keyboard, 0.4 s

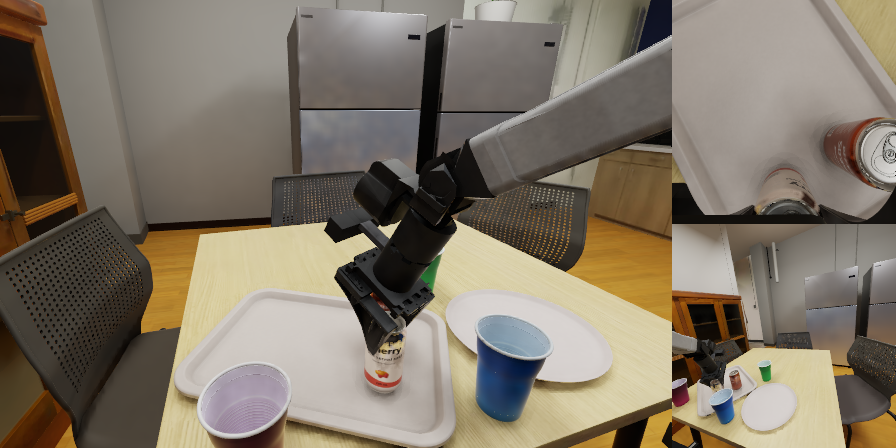R 71 301 384, -34 88 33, 70 0 71, 53. Camera 385, 0 32 95, 100 0 0

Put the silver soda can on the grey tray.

> z21
